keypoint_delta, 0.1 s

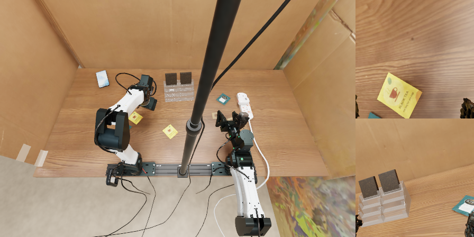R 258 697 414, -16 3 99, 93 35 14, 86. L -192 774 522, -19 91 37, 94 28 -18, 84. Camera 899, 1 88 48, 100 -1 0

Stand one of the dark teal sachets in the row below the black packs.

R500500500500500500500500500 L445489491508510421510524469
